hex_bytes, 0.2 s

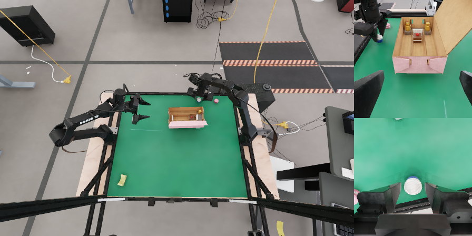R 160 1003 610, 0 100 0, -96 0 29, 45. L -183 842 434, 92 38 2, 2 1 -100, 79. Camera 1027, -1 91 41, 100 1 0

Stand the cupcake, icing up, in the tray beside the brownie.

7FC7FB8068008008007F8800800800800800800009
